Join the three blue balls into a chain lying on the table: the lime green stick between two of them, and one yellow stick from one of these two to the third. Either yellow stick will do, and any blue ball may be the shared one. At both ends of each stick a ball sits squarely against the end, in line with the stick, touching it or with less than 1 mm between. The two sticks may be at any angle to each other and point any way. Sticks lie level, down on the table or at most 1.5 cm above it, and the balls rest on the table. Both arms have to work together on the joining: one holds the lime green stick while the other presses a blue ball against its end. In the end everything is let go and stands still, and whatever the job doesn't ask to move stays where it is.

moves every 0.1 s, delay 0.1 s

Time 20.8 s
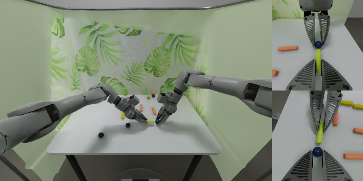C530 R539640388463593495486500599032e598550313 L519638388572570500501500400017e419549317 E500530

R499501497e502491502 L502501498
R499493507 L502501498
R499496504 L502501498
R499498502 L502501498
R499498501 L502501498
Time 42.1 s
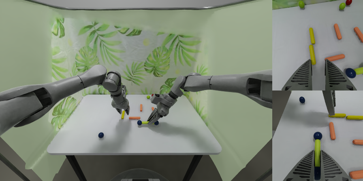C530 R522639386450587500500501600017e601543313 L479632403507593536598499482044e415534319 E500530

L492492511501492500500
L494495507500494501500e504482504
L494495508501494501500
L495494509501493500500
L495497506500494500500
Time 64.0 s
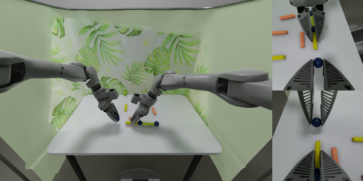C530 R493639387451587500500501600017e582546321 L470631388538592495487500401031e416510319 E500530

L515512507500502501490
L513509505
L508508502500502500490
L504508499
L503507498
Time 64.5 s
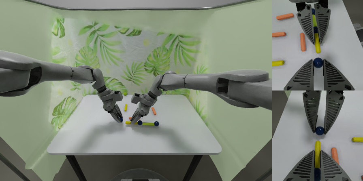C530 R493639387451587500500501600017e583546321 L475636390537593494485500401031e422514323 E500530

L502505499
L502505498
L502505498
L502505498
L502504498
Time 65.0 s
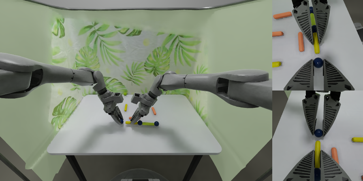C530 R493639387451587500500501600017e583547321 L475639389537593494484500401031e422515323 E500530

L501502499
hold
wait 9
L503501501
L506501501
L506501500
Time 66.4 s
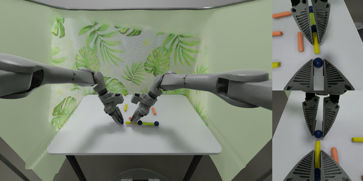C530 R493639387451587500500501600017e583547321 L476640388537593494484500401031e422516323 E500530

L506500500
L507500500
L507500500
L507500499
L508499499
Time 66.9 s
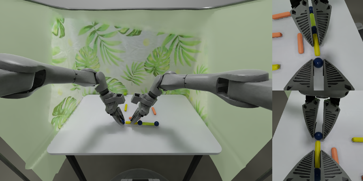C530 R493639387451587500500501600017e583547321 L478640389536593494484500401031e423516324 E500530

L508499499
L507499500
L506499500
L505499500
L504499500
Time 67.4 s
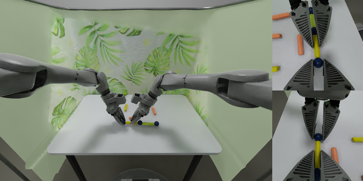C530 R493639387451587500501501600017e583547320 L479640388536593494484500401031e424516324 E500530

L504499500
L504499500
L503499500
L503499500
L503499500
R500502500 L502501500500500500515
R500504500 L501503500500500500515
R499506500 L501503500500500500514
R499506500 L499504500
R500505500500500500521 L499502500
R501503501501500500521
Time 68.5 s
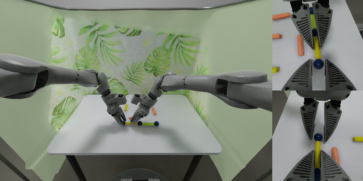C530 R493641387450587499501501600019e582547320 L480641388537593494484500401044e424516324 E500530

R501502501501500500518
R501501501
R501501502
R501501502
R501501502
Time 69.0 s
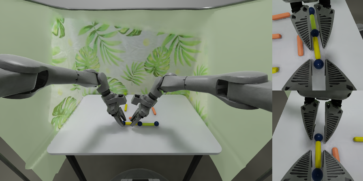C530 R492641387450587500501501600036e583547320 L480641388537593494484500401044e424516324 E500530

R504488501 L497488500
R507475501 L494475501
R511459508 L490460507
R513451512 L488451512
R510457513 L491458514
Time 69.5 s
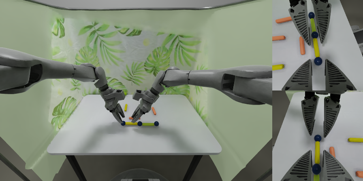C530 R495631388450587500500501600036e586543321 L477631389536593493484499401044e422511323 E500530

R507468512 L493468514
R504483507e497497502 L497483507
R500492503e498501501 L500493504
R502502498 L501498501
R502503497 L501498500
